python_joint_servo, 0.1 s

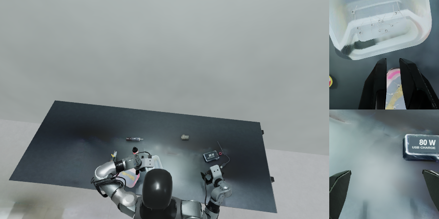R joints -7 -22 -41 -29 -15 51 81, 238 -275 107, 72 32 -62, 40 -92 -2, 82. L joints -87 72 -80 -27 -50 56 -36, 231 113 77, 1 -28 -96, -99 -10 2, 15. Camera -98 -9 1217, 57 2 -82, 7 -100 2
right.servo_j([-0.119, -0.384, -0.712, -0.498, -0.269, 0.889, 1.411])
right.gripper.move(0.082)
left.servo_j([-1.521, 1.262, -1.402, -0.474, -0.873, 0.980, -0.637])
left.gripper.move(0.015)

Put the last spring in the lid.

left.servo_j([-1.608, 1.080, -1.443, -0.320, -0.780, 0.982, -0.747])
left.gripper.move(0.014)
